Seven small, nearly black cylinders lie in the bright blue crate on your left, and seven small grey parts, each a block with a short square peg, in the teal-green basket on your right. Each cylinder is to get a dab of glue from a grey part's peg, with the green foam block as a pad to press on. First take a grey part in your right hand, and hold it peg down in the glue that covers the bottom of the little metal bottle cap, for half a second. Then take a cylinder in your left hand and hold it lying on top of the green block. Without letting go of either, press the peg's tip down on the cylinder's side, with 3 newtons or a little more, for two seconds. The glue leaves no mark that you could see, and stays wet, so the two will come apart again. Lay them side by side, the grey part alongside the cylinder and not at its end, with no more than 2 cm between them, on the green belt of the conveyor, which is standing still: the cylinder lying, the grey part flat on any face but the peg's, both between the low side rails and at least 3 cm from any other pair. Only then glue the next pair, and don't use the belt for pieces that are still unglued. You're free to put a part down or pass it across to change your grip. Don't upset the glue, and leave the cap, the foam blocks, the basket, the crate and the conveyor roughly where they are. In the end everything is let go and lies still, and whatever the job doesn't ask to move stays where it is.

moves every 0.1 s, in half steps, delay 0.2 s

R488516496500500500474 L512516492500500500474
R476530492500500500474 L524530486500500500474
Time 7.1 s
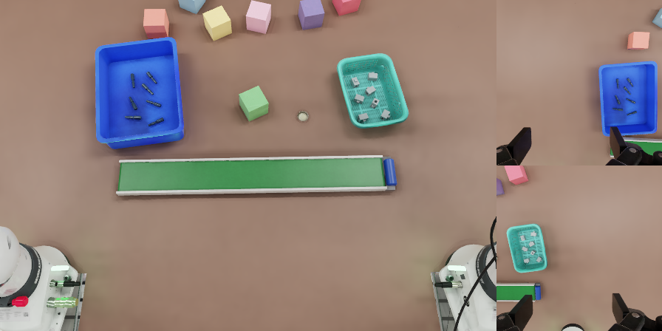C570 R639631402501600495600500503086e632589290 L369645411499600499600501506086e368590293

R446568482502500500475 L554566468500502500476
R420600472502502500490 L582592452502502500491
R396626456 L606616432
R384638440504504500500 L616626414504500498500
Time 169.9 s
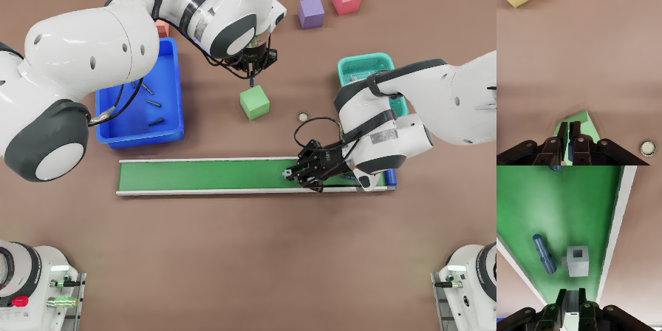C570 R522748334430571499500498400022e600599302 L498733399500600505600500503008e419622316

R492506510
R494496508
R498476506 L502500484
R502458502 L506504466
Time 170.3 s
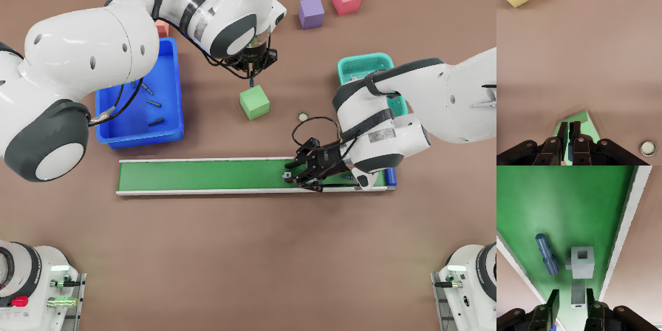C570 R520749335429571499501499400031e600600302 L498733399500600505600500503008e419622316

R512440508502494496500 L514508418498500500492
R524424516504490494500 L520514376498500502492
R548424540510482488500 L525516336498500502492
R572430560516474482500 L527512314
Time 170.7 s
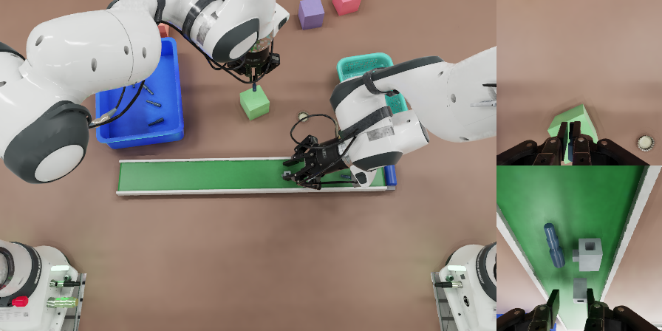C570 R520747337429571498503500400031e601599302 L501734394500600503600500503008e420622315

R596448578520464478504 L523508306500500500492
R610466588522458476500 L517508308
R620478596522452476500 L511506324502502498492
R618482600520446476500 L507506338502502498492
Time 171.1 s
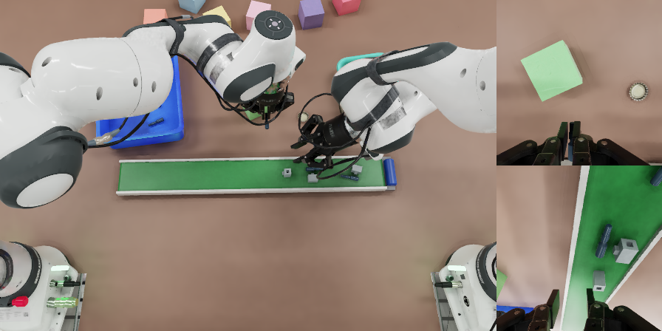C570 R530740349438578493523509403035e607596300 L510739364499600500600502504008e422617305

R618482610518440476500 L500510372
R618482620518438476500 L496512400
R620488630516434476500 L490512440
R620498636514430476500 L486512468
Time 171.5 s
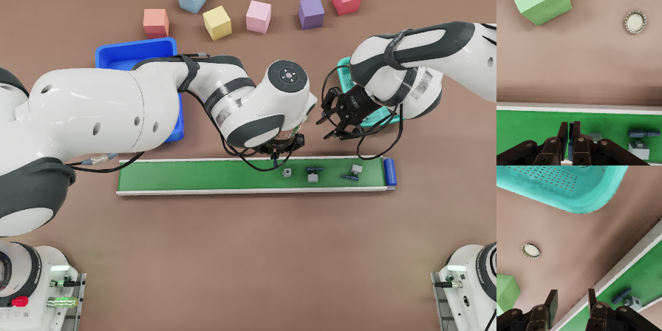C570 R546739363450585486550515414035e611596303 L513741343498600498600502504008e422613298

R614516634510428478500 L484506488
R608530630508430480500 L484500498
R582552604504444484500 L486496500
R560568580502458488500 L488494500
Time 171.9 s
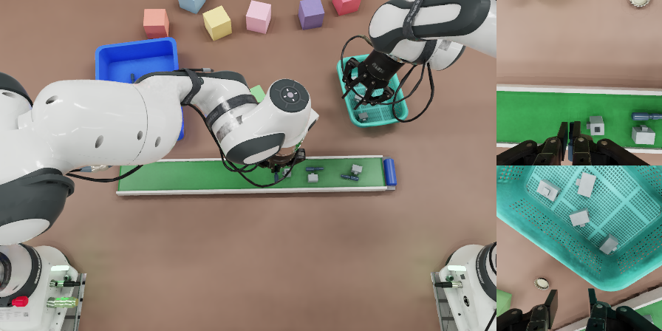C570 R567737385468592477580513442035e613600312 L513744337498600498600502504008e422613296

R534570546500474492500 L488494500
R518564524500484494500 L488492500
R512544512500490494500 L488492500
R510526508502494496500 L490492502
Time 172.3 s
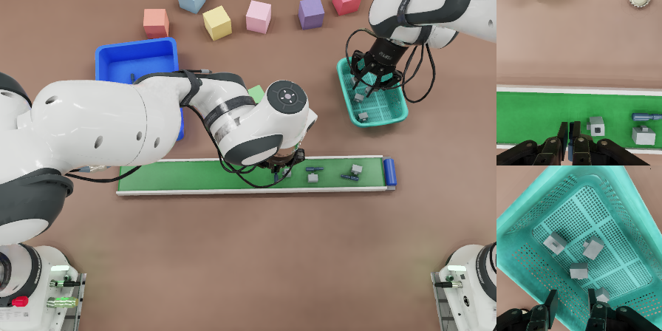C570 R573747393475593473588511454035e611607322 L513744337499600499600501504008e422612295

R506510510504496496500 L494496502
R506500510504496498500 L498500504
R504496510504496498500 L502502504
R504496510 L504504504
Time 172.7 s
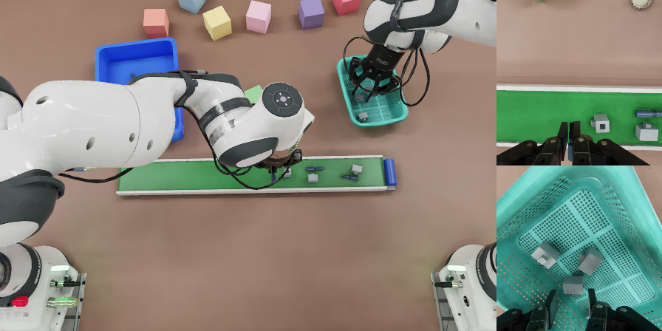C570 R574752393476593471589509456035e610610326 L511742336500600500600500503008e421611295

R504496510 L504504502
R504496510 L504504502
R504496510 L504504502
R504496508 L504504502
R504496504 L504504502
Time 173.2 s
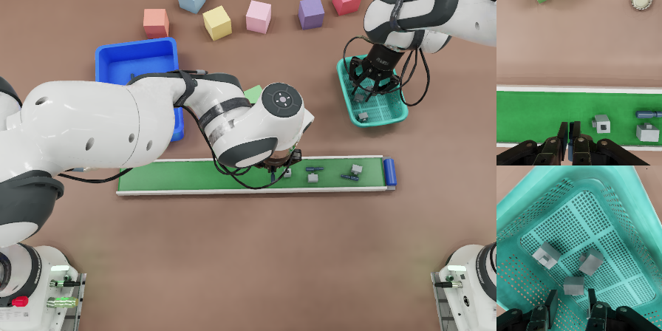C570 R574752393476593472590510457035e610610326 L511742336499600501600501503008e420610294

R504496502 L504504502
L504504502
L504504502
L504504502
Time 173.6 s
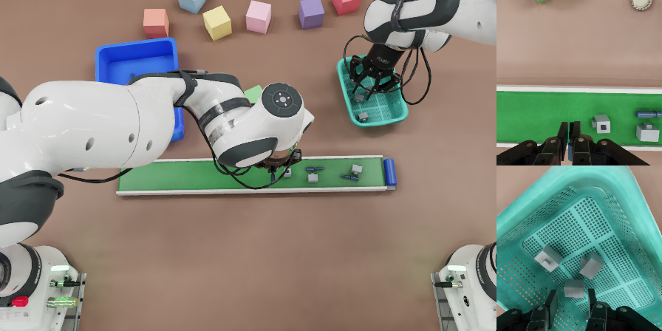C570 R575752394477593472590510458035e610610326 L511742336499600501600501503008e420610294

R498498498 L504504502
L504504502
L504502502
L504502502
hold
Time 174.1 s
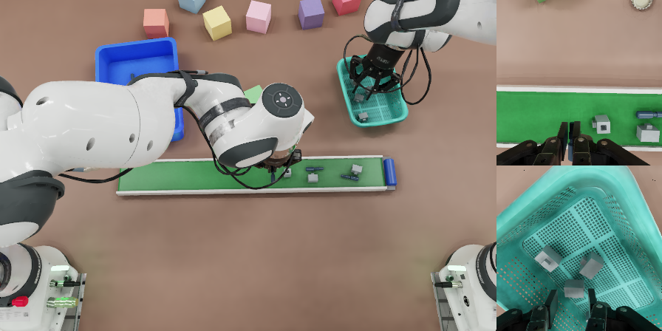C570 R575752394477593472590510458035e611610326 L511743336499600501600501503008e421611294

hold
hold
hold
hold
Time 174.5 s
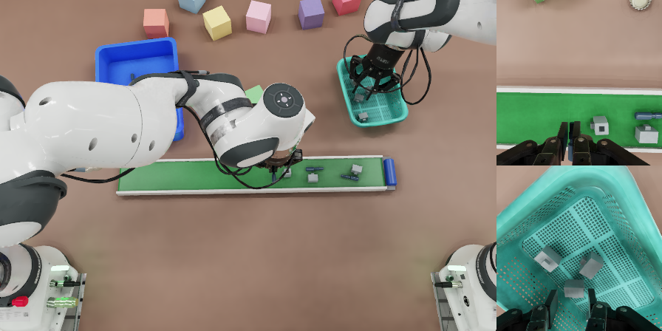C570 R575752394477593473590510458035e611610326 L512743337499600501600500504008e421611295

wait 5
L500500504498496500492
R500502498 L502502508
R498508498 L506508516498490500492
R498514498 L512512524498486500492
R498520498 L514520524496486500492
R500524498 L514526520496486500492
R500526498 L510530512496490500492
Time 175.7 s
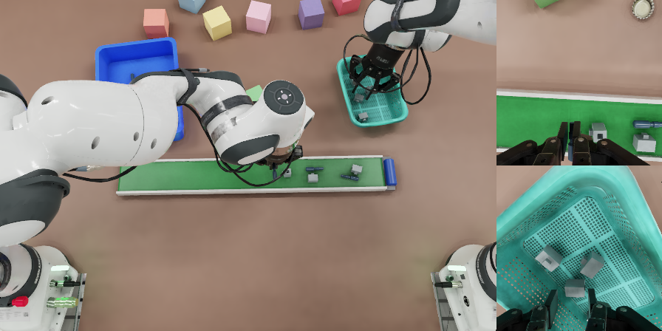C570 R574752394477593473590510458035e611610326 L513743339500600502600500508008e422612295

R502528498 L508532504494494500492
R502528498 L506528500494496498492
R502526498 L508524498494498498492
R500524500 L508518498496498496492
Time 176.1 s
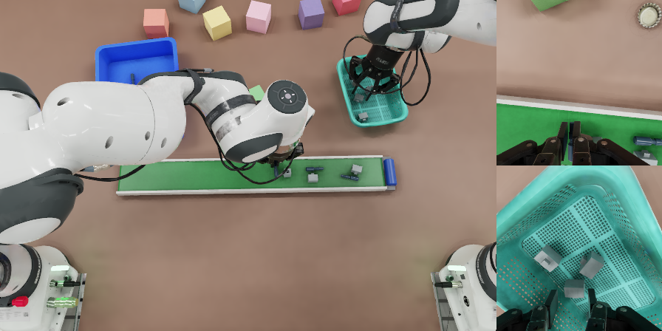C570 R574753394477594473590510458035e610610326 L513747342498600502599501512008e424615296

R500522500 L508514496496498496492
R500522500 L508510496496498496492
R500522500 L506508496496498496492
R498520500 L508506496496498496514
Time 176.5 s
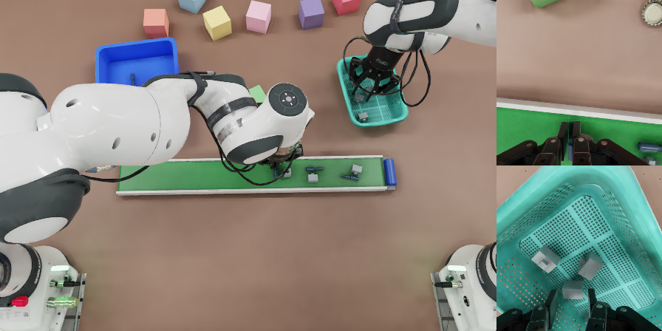C570 R575753394478594473590509458035e610611326 L513750342498600502599502512008e426616297

R498514502 L508504496496498496506
R496506504 L508504496496498496506
R496498506 L508504496496498496500
R494494506 L506504496496498496500
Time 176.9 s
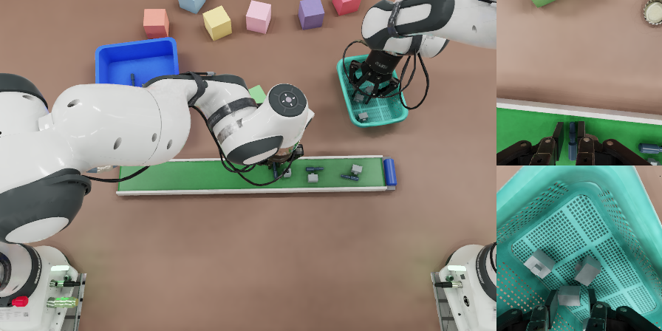C570 R575756393478594472590508458035e610612327 L513750342498600502599502512016e426617297

R496496506 L506502496496498496500
R496496502 L504502496
L502500496
hold
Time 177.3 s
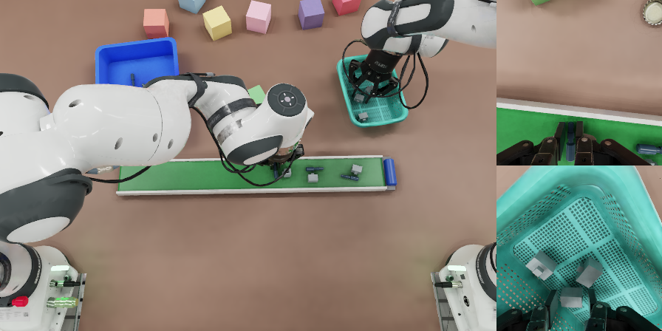C570 R575756394478594473590509458035e610612328 L514751342499600501599500513014e426617297

hold
hold
L498498500
L498496500
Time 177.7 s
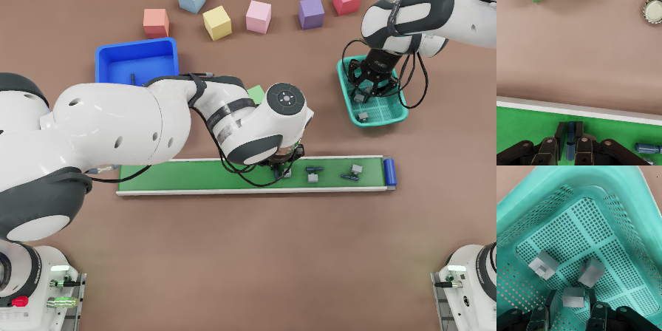C570 R574756394477594473590510458035e610612328 L514751341500600500599500513014e426617297

L496488498
L496480498
L494464498
L492448496
